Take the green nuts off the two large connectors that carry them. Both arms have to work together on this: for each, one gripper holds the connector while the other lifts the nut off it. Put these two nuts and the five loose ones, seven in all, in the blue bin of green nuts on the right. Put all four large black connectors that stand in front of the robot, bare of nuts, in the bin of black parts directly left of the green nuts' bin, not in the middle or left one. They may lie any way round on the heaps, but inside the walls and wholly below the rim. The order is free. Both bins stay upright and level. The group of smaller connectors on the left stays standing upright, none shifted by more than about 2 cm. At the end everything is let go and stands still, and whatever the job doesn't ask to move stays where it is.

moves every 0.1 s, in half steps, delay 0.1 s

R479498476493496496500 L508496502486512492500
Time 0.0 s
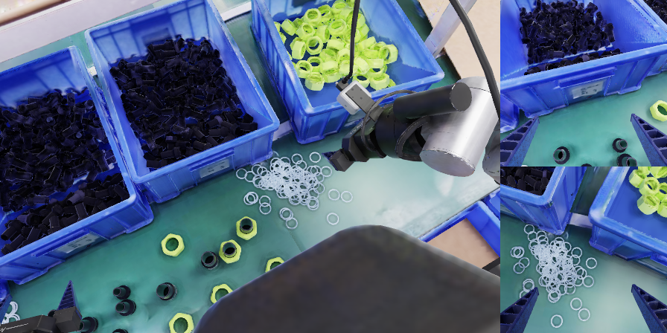C568 R544666335462583540572499570104e618624276 L406664260482557580598500522104e440637149

R458498453485492494500 L516492504471524481500
R431506431484482491500 L516484509466536478460
R415518419484478491500 L520484509464542475460
R409530414485476489460 L538484517491550483460
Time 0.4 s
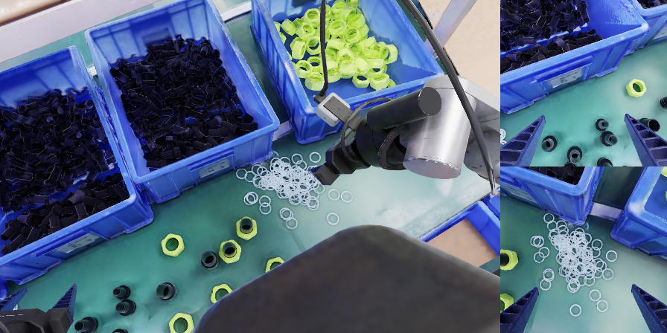C568 R532668322464589527565504576104e611624286 L412663261513575565599485498071e424631155

R408536415489476487460e415500580 L559484526520556489477
R408546420497478489460e411506567 L580492529542552494489
R411552426505478491479 L588492536555548501500
R415564424502478492491 L586504531545530502500
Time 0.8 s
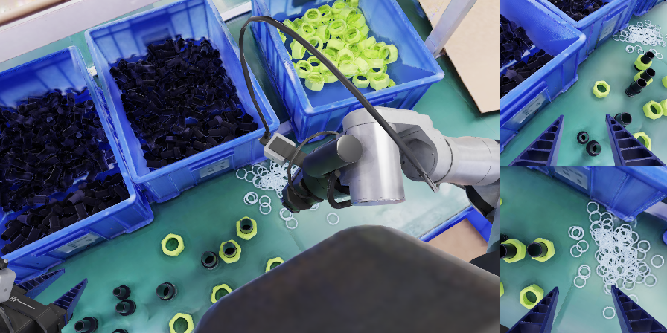C568 R513678306468593519554501584052e594627298 L428660267542556571589491454048e423634160

R418570430500482496500 L573514525530514503500
R439564449498488496500e437518510 L544510511516508504500
R459552463496492495500e455500514 L515504502
R482526487
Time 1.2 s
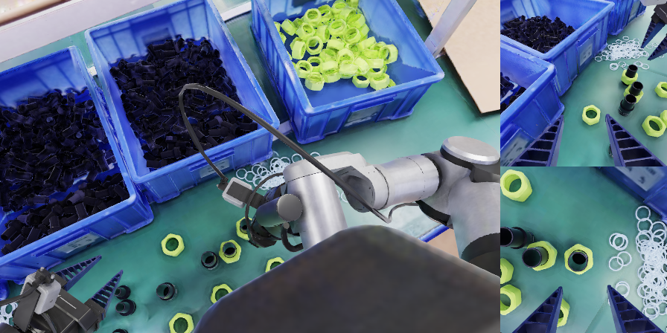C568 R500690295469594515545501589051e580634300 L437661270546547575585500448048e431642160

R494508494
hold
hold
R490524506
R482546508
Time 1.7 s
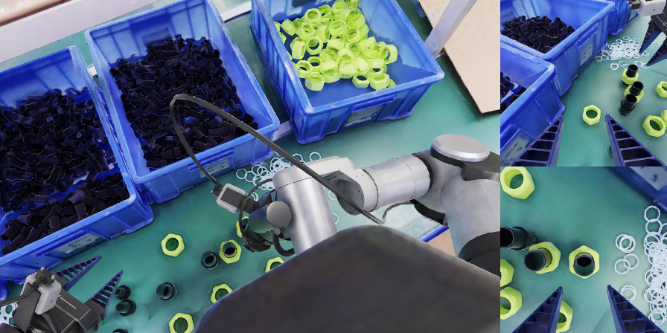C568 R498692296468594516545500589051e578635300 L437662270546547575585500448048e431642160

R486554504
R489548503
R491540504
R494534503
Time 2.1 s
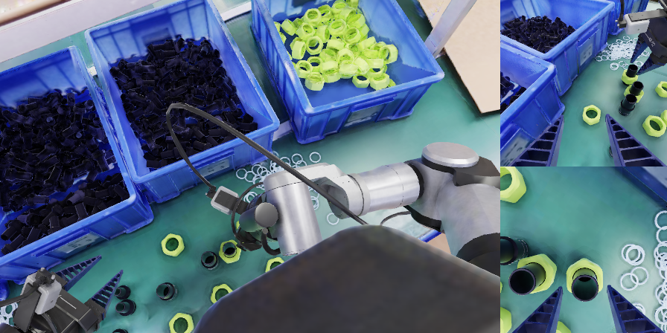C568 R495702297469594515545500589051e576637298 L437662270546547575585500448048e431642160

R497520501500498500460
R501508498500498500460
R501502498498500499463
R501502498498500499472
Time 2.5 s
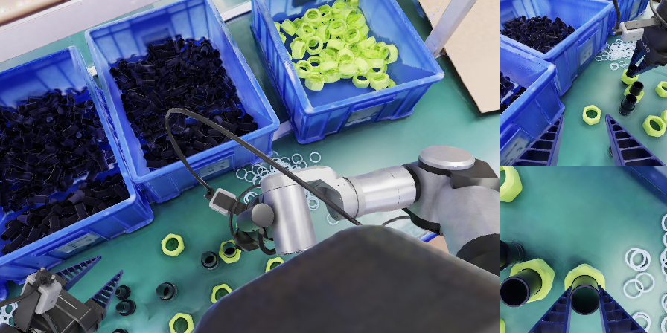C568 R494704297468594515544501590029e576638297 L437662270546547575585500448048e431642160

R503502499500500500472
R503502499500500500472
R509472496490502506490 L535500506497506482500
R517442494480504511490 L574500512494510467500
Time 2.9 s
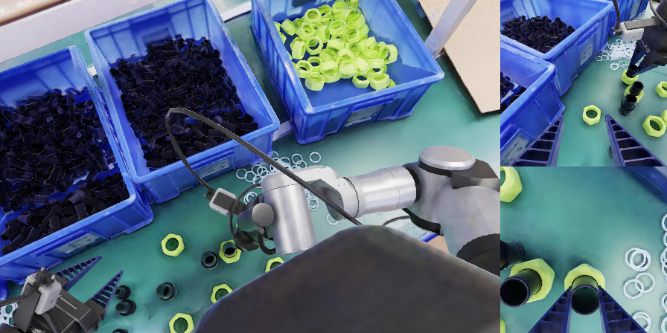C568 R496703296468594511545505589029e580636297 L440662270549545574585495447048e431643162

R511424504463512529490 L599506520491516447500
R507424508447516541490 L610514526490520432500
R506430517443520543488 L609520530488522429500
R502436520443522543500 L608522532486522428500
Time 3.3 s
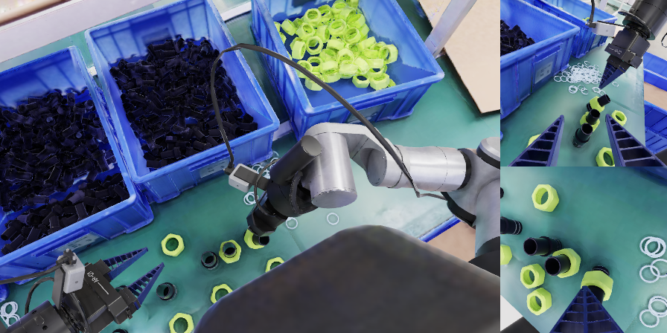C568 R497687294444581482544547576000e594630296 L461664275574522564566457438048e434649170

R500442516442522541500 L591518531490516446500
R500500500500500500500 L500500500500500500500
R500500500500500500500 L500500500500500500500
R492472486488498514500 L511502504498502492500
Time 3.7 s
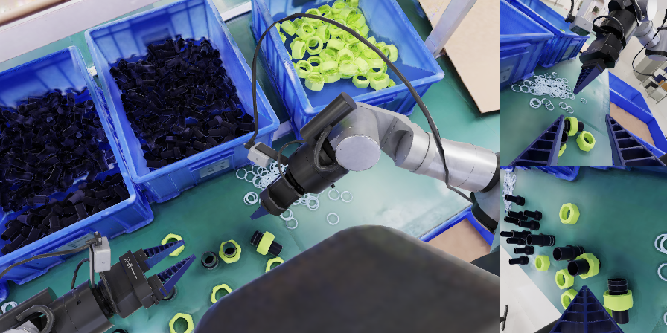C568 R496681293433568469539567564000e601629293 L469665278580510560554444437048e438654177

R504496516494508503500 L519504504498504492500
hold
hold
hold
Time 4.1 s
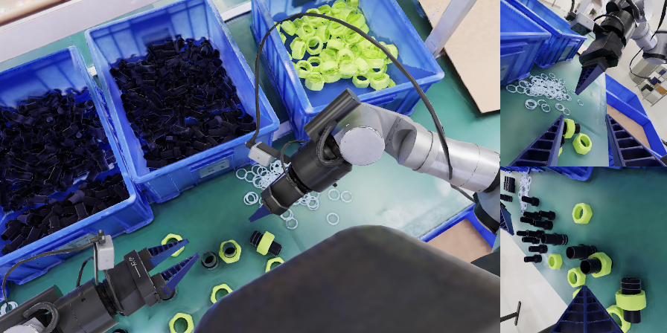C568 R497681295432566470540569560000e601628293 L472666278581508558551442437048e439655178

R508502491506500490540
R516504479511500476540
R524514463517498462540
R527524458522498453534
R527528453525496448521
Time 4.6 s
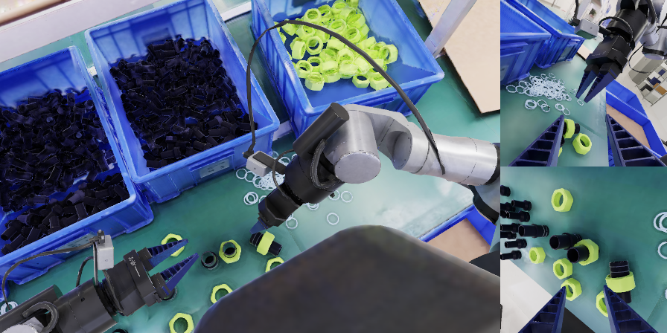C568 R503685290452585480558548565055e595626298 L471666278581508558551442437048e438655178

R527530453526496443509
R533540445526496443500
R538550441525496445500
R533548445515496465500
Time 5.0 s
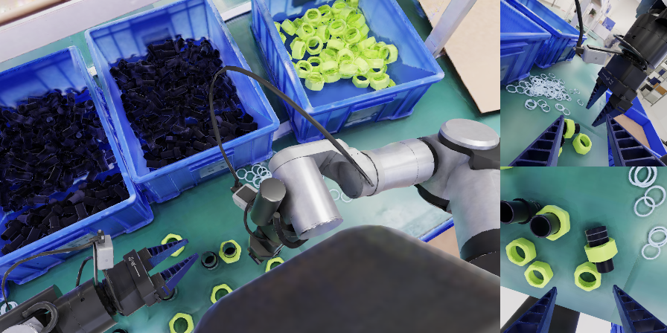C568 R510694279492600497571508570063e576629304 L471666278581508558551442437048e438654178

R526542459507496483500e460496505
R517524478502498492500e486484513
R506506497
hold
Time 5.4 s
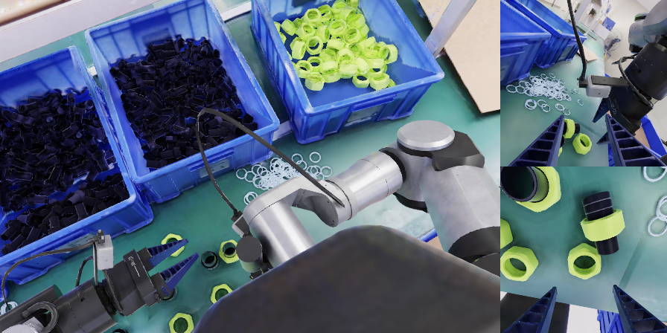C568 R513699274499600500570500571063e567631305 L471666278581508558551442437048e438654178

hold
hold
R499528502
R500556500
R505564496
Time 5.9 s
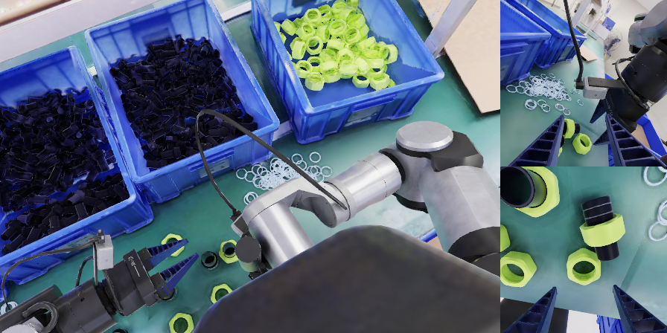C568 R513705274499600501570500572063e567631304 L471666278581508558551442437048e438654178

R503558495e501504498
R502546497e497498501
R501536503
R499518502500498500460
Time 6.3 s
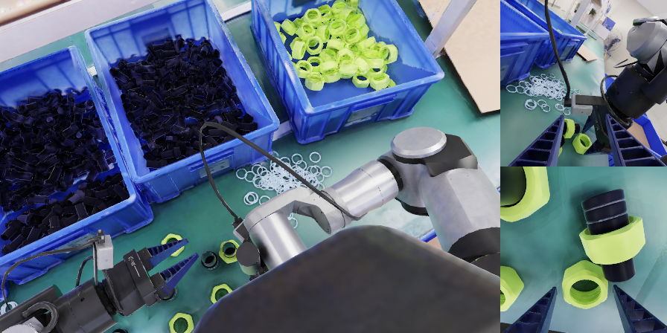C568 R513714274499600500570500572063e567633303 L471666278581508558551442437048e438654178

R502506497500498500460
R501502498499500502460
R499500497499500502460
R501500498500500500460
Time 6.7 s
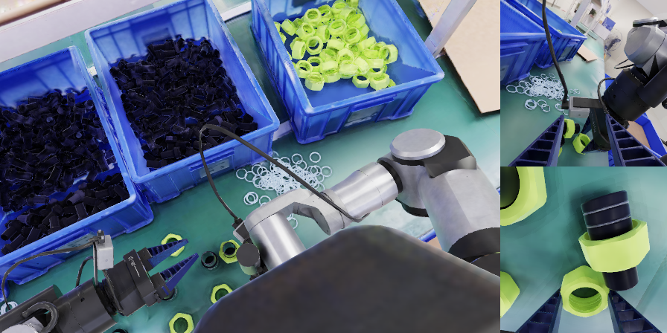C568 R513715274499600500569500572047e567633303 L471666278581508558551442437048e438654178

R501500498500500500460
R502466501
R502430504
R506396533505506503490
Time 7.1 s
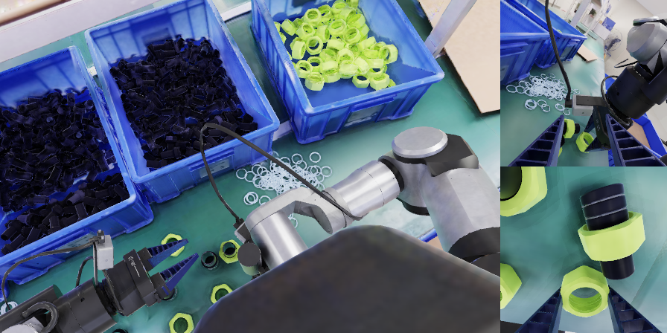C568 R514708274500600500570500572047e569630305 L471666278581508558551442437048e438654178

R518382554509510505490
R525386577510512506490
R530396589509512508490e564392534
R537408601512514507490e575384522
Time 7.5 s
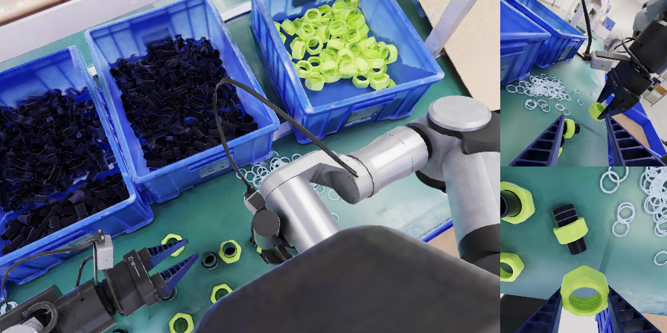C568 R521686287498600504576499565047e578615310 L471666278581508558551442437048e438654178

R540414608514516508490
R543422610514518508490
R544428613515518506490
R546438616515520506490
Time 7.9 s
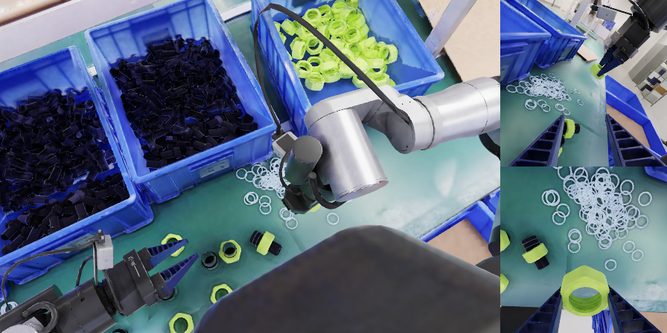C568 R530670310495599514583496556047e593596309 L471666278581508558551442437048e438654178

R547444619514522508490
R552452622512522507490
R553458625512522507490
R554468627514522508490
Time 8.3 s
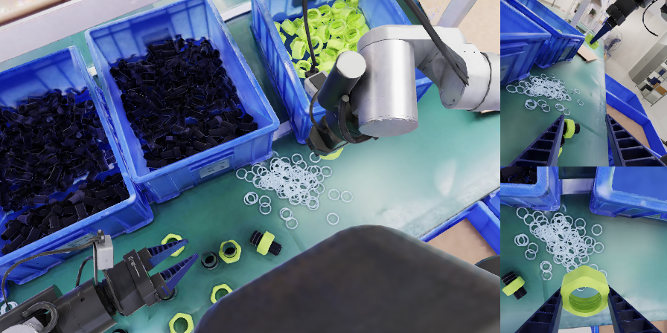C568 R540660334493597524590496544047e603587304 L471666278581508558551442437048e438654178

R553476629515522506490
R555492630513522505490
R554502632512522507490
R552524626512522507490
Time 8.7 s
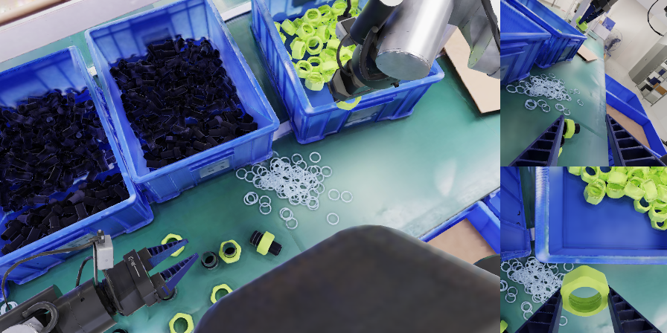C568 R551657361492593535595497530047e605586302 L471666278581508558551442437048e438654178

R550538623510520506490
R544564613509518505490e471564523
R540578608510518506490e462572522
R528600588508518507490
